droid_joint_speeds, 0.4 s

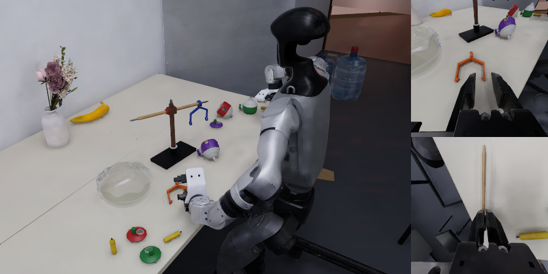R joints -34 -80 48 29 12 4 81, 184 -345 32, -22 18 -96, 90 -33 -27, 4. L joints 21 72 -24 14 -55 -39 -40, 195 238 44, 64 -64 -42, -71 -70 -2, 27. Camera -264 889 718, 46 -72 -52, -84 -54 0

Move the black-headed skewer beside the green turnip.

[-0.15, 0.05, 0.08, -0.01, 0.22, 0.77, 0.03, 1.00, 0.00, 0.00, 0.00, 0.00, 0.00, 0.00, 0.00, 0.68]
